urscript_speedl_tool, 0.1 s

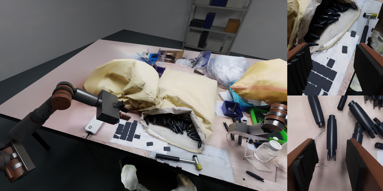R 551 686 440, 15 88 44, 95 0 -32, 30. L -75 507 429, 73 66 15, 21 0 -98, 41. Base. Camera 751, 1 67 74, 100 -1 0

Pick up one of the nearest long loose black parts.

speedl(in_tool([0.005, 0.002, 0.001, 0.00, 0.00, 0.00]), a=5) # right
rq_move(158) # right
speedl(in_tool([0.000, 0.000, 0.000, 0.00, 0.00, 0.00]), a=5) # left
rq_move(112) # left
set_base([0.000, 0.000, 0.00])
